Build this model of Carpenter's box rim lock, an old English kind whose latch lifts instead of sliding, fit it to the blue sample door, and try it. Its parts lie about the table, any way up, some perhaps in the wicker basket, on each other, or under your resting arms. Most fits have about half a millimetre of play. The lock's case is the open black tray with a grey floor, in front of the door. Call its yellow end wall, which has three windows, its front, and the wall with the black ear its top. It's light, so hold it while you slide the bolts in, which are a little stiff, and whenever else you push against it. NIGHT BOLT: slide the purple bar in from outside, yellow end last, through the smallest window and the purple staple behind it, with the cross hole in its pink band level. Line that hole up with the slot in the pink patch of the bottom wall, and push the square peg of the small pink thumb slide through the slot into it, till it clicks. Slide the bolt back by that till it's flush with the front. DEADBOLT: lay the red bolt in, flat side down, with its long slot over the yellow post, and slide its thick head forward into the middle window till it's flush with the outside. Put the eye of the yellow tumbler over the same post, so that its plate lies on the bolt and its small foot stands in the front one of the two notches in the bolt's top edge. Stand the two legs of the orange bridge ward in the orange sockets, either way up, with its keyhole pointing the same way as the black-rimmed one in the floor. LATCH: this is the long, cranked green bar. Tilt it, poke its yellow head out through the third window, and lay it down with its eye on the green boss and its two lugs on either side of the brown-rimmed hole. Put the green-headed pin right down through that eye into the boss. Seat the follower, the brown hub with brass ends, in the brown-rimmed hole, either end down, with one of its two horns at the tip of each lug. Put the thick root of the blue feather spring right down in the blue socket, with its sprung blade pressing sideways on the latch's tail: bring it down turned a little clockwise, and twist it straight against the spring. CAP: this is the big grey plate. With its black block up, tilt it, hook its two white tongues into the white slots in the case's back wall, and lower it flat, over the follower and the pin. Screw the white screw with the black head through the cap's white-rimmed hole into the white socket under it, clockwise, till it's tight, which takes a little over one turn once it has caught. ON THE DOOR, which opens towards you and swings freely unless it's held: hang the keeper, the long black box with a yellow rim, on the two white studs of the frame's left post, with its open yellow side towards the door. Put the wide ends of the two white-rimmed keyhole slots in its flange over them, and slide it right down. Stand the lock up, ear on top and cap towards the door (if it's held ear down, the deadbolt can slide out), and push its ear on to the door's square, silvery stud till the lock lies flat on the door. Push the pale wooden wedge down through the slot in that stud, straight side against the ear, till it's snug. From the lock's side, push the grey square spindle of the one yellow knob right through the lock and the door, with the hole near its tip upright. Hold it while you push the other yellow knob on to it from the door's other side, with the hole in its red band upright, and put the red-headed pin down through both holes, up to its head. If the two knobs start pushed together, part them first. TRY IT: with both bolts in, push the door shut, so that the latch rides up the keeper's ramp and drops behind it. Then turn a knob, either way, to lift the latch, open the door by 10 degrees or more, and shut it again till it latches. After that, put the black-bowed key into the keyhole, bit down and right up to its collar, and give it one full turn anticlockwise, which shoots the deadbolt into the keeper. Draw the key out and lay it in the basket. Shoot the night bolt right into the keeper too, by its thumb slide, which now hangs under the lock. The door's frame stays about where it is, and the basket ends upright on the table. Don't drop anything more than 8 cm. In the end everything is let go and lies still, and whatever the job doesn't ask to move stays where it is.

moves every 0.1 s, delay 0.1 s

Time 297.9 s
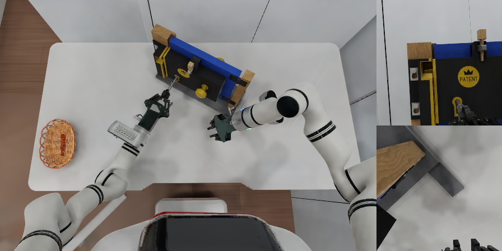C575 R523696295454589500529515406020e591624252 L487685327550502586586500450008e430639231

hold
L502499503
L503499505
L503500505
L503500504
L502499503
L502499503
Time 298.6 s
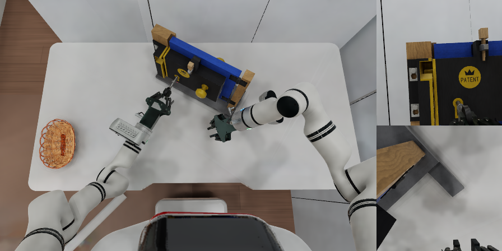C575 R523696295454589500529515406020e591624252 L488685329550502586586500450008e432639233

L502500504
L502500503
L501499502
hold
hold
